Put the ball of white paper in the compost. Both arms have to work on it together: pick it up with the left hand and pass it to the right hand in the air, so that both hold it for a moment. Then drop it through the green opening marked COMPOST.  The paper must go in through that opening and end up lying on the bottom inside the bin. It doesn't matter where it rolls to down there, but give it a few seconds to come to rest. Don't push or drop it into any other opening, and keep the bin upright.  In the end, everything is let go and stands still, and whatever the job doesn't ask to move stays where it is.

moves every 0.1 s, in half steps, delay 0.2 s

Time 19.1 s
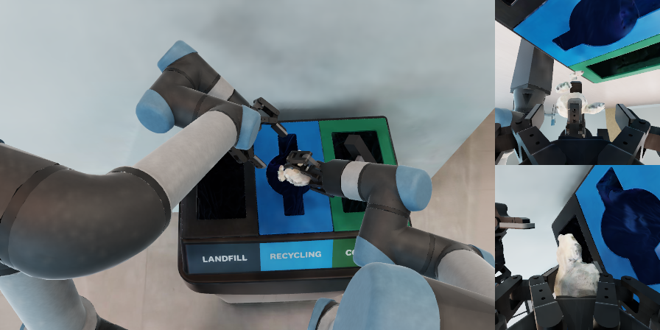C564 R523719354434563541556577469033 L514709359569557456553500585085

R594572531491480446490
R610576528487472439490
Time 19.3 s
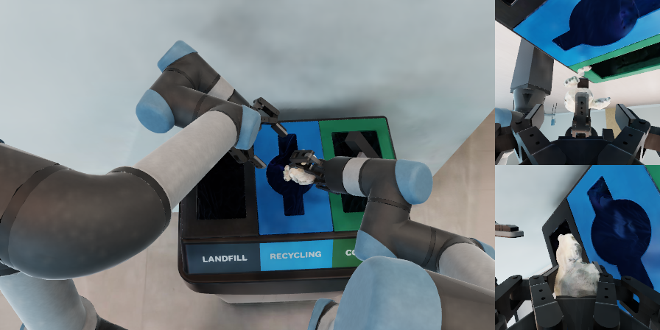C564 R529724356442572538566569470033 L514709359569557456553500585085

R619572521482466435490
R627562517478460435490
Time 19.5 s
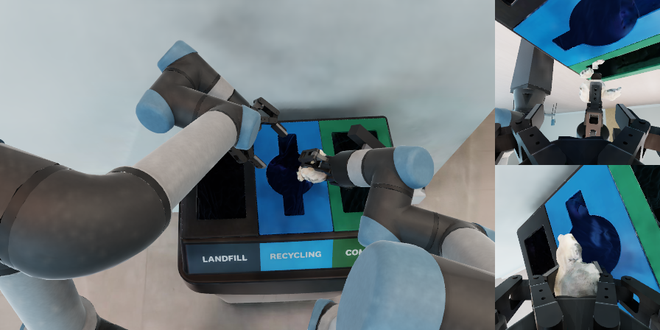C564 R538731359454583531580554474033 L514709359569557456553500585085

R625548509477458439490
R616534506475458445490
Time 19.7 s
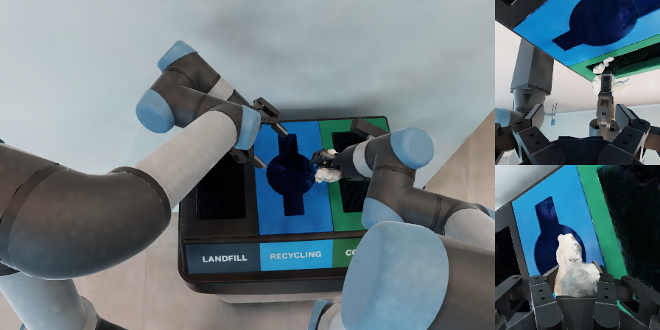C564 R550736361469593521592535481033 L514709359569557456553500585085

R600520502475464453490
R578510502478470465490
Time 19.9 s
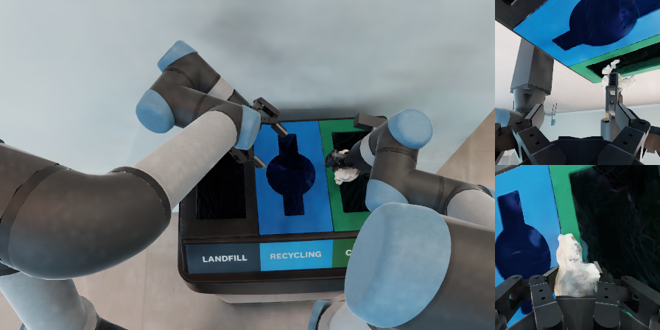C564 R561740362485598511598516492033 L514709359569557456553500585085

R548506501487482481490
R520504499494490492490
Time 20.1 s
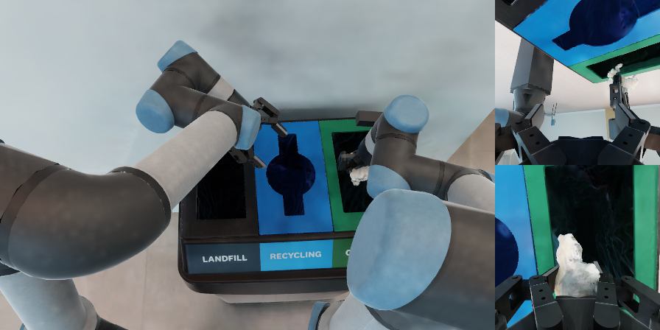C564 R569741362496600503600504501033 L514709359569557456553500585085

R504504498
hold
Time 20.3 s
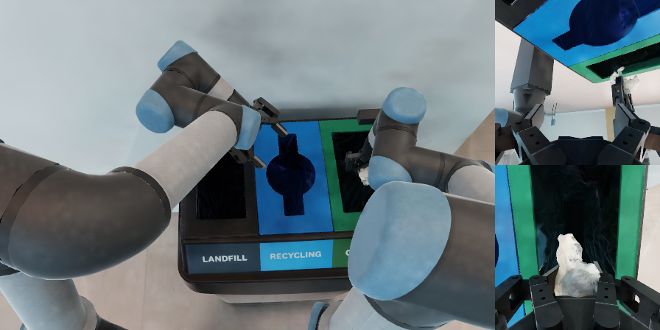C564 R572741362500600500600500505033 L514709359569557456553500585085

hold
hold
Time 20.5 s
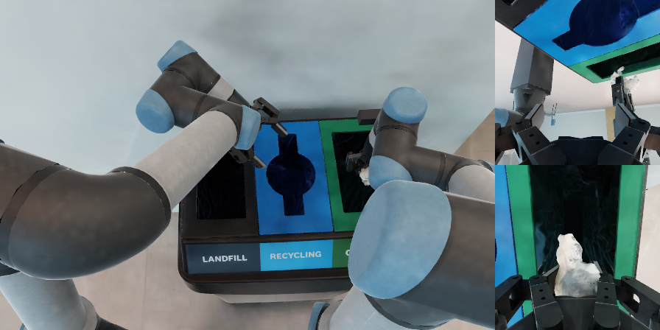C564 R572741362500600500600500505033 L514709359569557456553500585085

R500502498500500500540
R500502498500500500540
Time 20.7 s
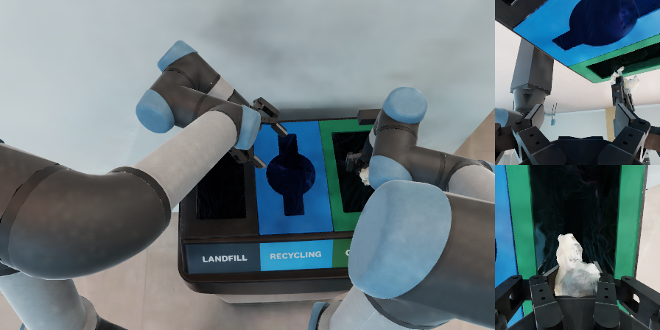C564 R572741362500600500600500505033 L514709359569557456553500585085

R500500500500500500540
R500500500498500500540
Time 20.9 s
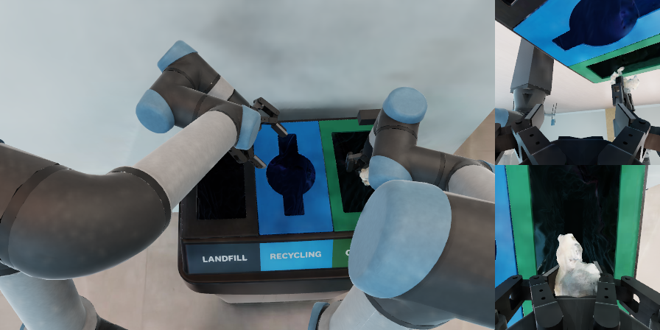C564 R572741362500600500600500505043 L514709359569557456553500585085

R500500500498500500531
R498500498500500500518
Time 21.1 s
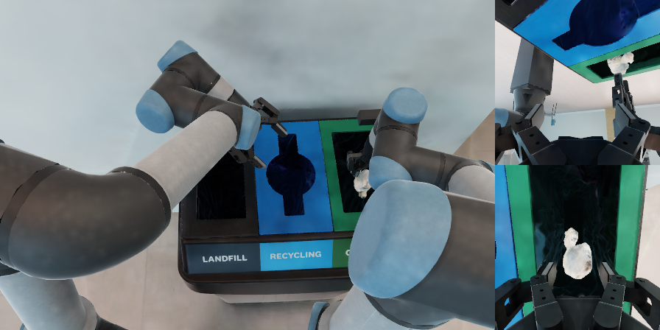C564 R572741362500600500600500505066 L514709359569557456553500585085

R498496498500500500506
R498492498
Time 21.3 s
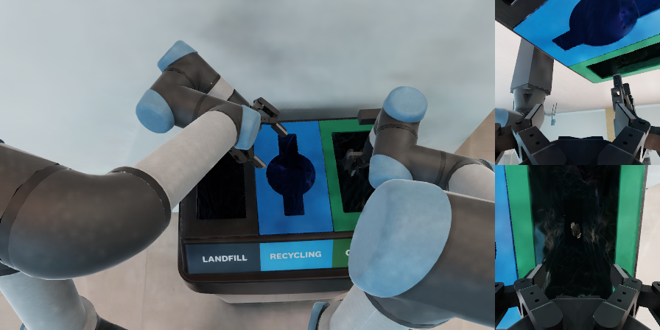C564 R572741362500600500600500505085 L514709359569557456553500585085

R500482500
R498476500
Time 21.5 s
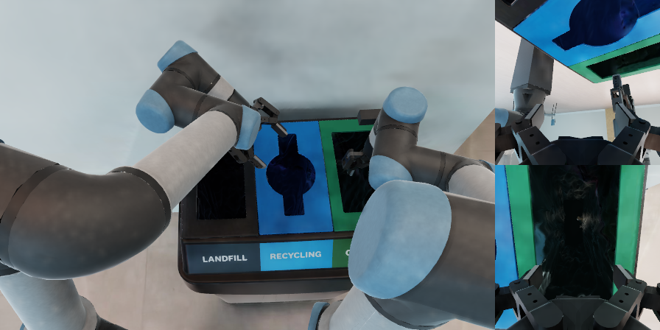C564 R572740362499600499600501505085 L514709359569557456553500585085

R500468500
R500468500
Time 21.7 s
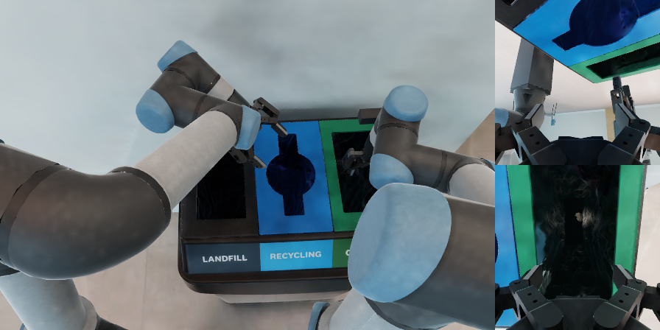C564 R572739362499600499600501505085 L514709359569557456553500585085

R500468502
R498470502
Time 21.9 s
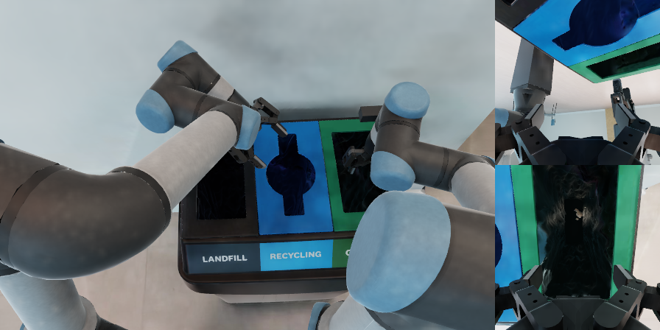C564 R572736362499600499600501505085 L514709359569557456553500585085

R500474502
R500476500
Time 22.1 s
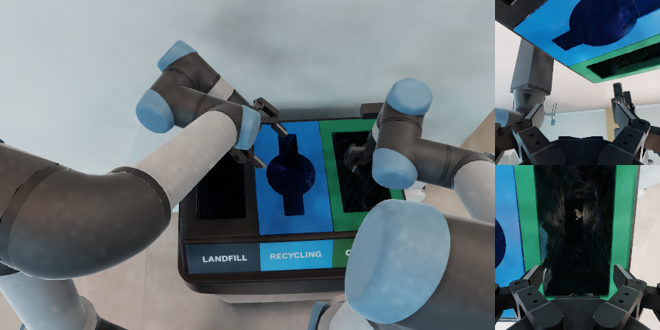C564 R572734362499600499600501505085 L514709359569557456553500585085

R500486500
R500492500
